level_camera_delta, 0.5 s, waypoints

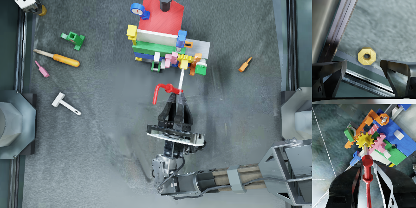R 48 560 61, 15 -3 99, -75 64 13, 17. L -386 676 369, -1 100 -1, 45 0 -89, 54. Camera 719, -1 100 8, 100 1 0

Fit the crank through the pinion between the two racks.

R502499509500500500483 L500500500500500500501
